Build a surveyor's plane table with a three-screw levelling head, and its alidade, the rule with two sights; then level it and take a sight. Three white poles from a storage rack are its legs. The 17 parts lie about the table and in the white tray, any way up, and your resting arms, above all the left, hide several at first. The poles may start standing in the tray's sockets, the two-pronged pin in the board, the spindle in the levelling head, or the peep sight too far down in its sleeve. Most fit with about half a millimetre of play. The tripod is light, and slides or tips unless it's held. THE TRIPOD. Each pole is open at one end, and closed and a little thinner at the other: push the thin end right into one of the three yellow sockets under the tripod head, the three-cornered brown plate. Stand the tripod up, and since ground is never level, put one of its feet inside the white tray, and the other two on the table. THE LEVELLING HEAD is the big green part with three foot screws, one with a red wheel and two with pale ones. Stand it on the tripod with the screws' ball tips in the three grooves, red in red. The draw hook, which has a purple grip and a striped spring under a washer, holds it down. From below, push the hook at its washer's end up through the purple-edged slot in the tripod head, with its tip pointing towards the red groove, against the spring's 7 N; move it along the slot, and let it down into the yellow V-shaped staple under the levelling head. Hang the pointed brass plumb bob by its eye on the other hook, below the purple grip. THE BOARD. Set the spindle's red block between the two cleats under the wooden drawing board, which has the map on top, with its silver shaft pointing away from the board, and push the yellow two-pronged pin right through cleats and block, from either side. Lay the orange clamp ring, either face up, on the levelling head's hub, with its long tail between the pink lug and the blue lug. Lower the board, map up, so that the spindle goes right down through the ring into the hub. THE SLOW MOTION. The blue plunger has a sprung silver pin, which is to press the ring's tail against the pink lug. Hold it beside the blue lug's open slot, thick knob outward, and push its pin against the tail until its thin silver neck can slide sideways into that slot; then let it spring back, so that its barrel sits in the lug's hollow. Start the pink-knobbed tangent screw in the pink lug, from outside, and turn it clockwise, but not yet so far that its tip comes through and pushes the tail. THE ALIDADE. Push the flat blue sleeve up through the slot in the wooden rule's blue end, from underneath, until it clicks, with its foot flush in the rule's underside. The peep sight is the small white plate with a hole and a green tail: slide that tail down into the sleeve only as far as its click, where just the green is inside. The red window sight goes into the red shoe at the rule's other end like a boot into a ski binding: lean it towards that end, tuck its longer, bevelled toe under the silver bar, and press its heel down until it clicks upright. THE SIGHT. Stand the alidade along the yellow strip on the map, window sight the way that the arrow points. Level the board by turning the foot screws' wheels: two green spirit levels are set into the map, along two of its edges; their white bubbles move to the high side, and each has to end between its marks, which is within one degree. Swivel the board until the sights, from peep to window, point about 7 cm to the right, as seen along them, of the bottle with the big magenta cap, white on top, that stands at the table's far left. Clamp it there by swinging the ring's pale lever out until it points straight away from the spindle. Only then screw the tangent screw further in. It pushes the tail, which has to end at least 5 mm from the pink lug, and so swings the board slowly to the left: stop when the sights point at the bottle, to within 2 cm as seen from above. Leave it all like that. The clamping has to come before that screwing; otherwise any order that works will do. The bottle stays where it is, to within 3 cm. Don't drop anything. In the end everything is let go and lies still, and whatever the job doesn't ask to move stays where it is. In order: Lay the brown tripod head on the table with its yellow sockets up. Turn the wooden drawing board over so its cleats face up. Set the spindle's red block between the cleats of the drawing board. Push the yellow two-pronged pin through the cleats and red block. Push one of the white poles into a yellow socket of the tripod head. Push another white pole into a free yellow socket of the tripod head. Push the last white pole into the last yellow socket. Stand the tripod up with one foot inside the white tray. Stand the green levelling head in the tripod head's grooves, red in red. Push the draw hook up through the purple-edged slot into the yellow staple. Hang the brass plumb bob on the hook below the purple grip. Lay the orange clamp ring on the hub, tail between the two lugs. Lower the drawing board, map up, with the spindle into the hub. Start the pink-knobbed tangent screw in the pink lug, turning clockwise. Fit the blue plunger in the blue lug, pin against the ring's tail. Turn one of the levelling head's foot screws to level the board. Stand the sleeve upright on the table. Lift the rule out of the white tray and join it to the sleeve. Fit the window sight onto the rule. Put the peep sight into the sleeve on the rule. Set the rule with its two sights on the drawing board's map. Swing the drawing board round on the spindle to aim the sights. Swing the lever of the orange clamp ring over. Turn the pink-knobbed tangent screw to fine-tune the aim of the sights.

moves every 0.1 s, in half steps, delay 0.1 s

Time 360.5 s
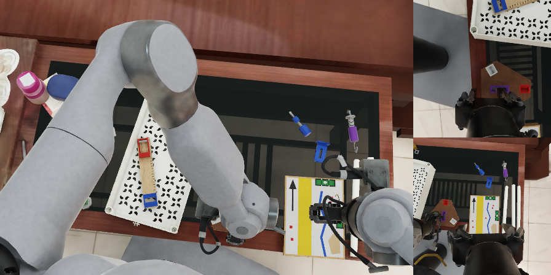C573 R564735282500598518600500498088e618630204 L517784279500600500516500599047e475642324

L500502500500502500460
L499502494498500499464
L499502494498500499464
L499502494500500500464
L499502494
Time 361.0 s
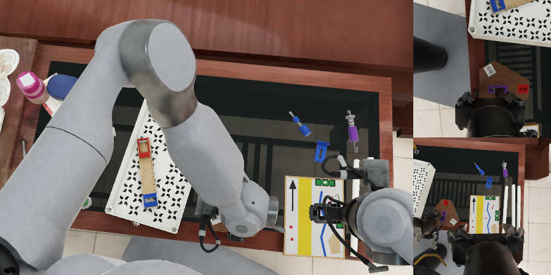C573 R564735282500598518600500498088e618630204 L517784280501600501516499599037e475642325

L499504494
L497502495
L497502495
L497502495
L497502495
L497502495
L497502497
L497502497
L497502497
L497500497
L497500497
L497500497
L497500497
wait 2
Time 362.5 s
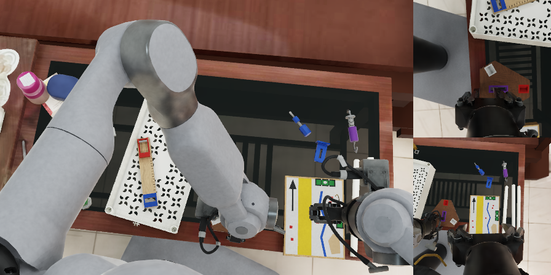C573 R564735282500598518600500498088e618630204 L517784280501600501516499599033e475642324

L500500498500502500469
L500500500500500500474
L500500500500500500474
L500500502500500500474
R492498508516516514460 L500484502
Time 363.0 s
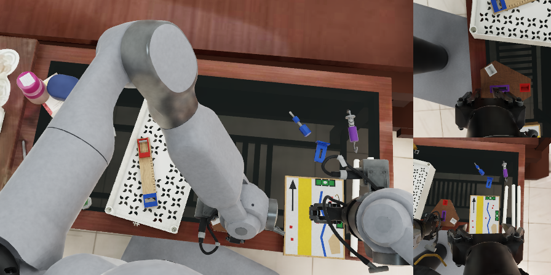C573 R564735282500598518600500498088e618630202 L517784279501600501516499599028e475641325

R486496516530532529460 L500468502
R486496508532536537461 L505444505
R482496511531534541480 L508432506
R486498510527532542491 L523428517500500477490
R490500509526532543500 L535428530501502456490
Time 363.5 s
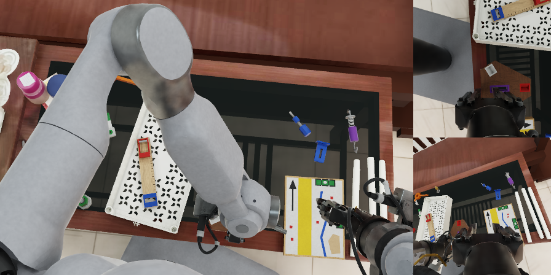C573 R559733287480586547591534476039e616630183 L517774279503600500516499599028e471634327

R492502510523530548500 L528432536500500451490
R492506508521528550500 L525438533499500449490e377482528
R498506509519526549500 L524442535499500449490e383490520
R495508505517522551500 L525444533500500451490
R496506509518520553500 L526442537502500450490
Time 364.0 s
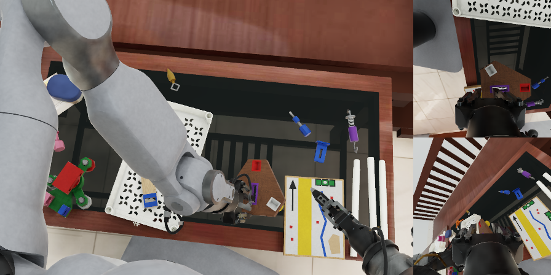C573 R554731291460557572556577470038e614631175 L526758288549587500516491598028e445628334

R496510507514516554500 L527442541501498448490
R496510509512512553500 L520452536501498454490
R496510509512510553500 L517462533500498461490e462512497
R498512507509506543500 L518468530500498467490e481510497
R499516502507502533500 L514474529501498473490
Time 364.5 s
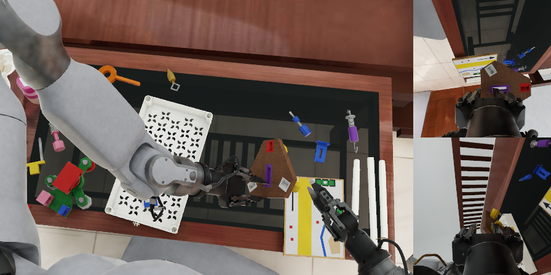C573 R550729295448521583507598479038e615641185 L533744295581559499511486598028e429630333

R499508504507502527500 L513474526502498477490
R499508504504502524500e492542517 L512476524503498479490
R503506503502500514500e495526503 L508486516503500487490
R507506502 L503496512
R504502501 L504494507
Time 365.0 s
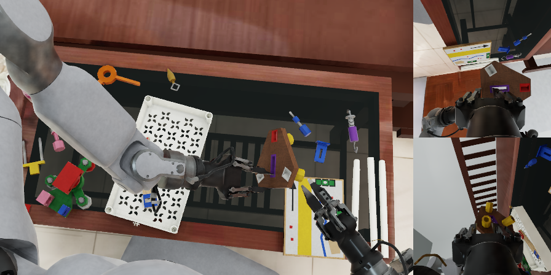C573 R549730296446506584486598484038e614649191 L535740299589545500508483598028e425633333

L504494507
L506494507
L505496505
L503496503
hold
